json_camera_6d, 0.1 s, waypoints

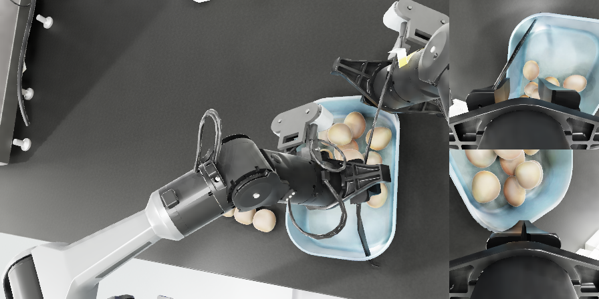R 215 -79 640, -8 3 100, -93 -36 -7, 0. L 183 54 597, 75 14 65, -66 21 72, 44. Camera 693, -52 -23 -83
{"right": {"position": [0.215, -0.079, 0.640], "rotation": [-0.357, 0.933, -0.056, -0.931, -0.360, -0.066], "gripper": 0.000}, "left": {"position": [0.183, 0.054, 0.597], "rotation": [0.041, 0.968, -0.250, -0.660, 0.214, 0.720], "gripper": 0.044}}

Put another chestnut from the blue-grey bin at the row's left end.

{"right": {"position": [0.218, -0.078, 0.642], "rotation": [-0.358, 0.931, -0.063, -0.931, -0.362, -0.054], "gripper": 0.000}, "left": {"position": [0.208, 0.063, 0.636], "rotation": [0.012, 0.960, -0.280, -0.724, 0.201, 0.660], "gripper": 0.043}}
